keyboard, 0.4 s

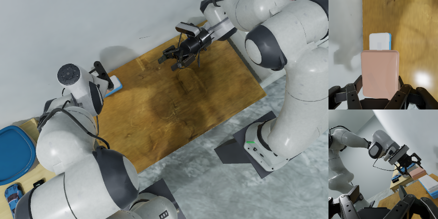R 3 879 388, -76 -11 -64, -58 57 59, 87. L -306 999 321, -6 99 16, 53 16 -83, 76. Camera 1103, 0 97 23, 100 0 0

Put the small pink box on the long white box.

L> f1 x40
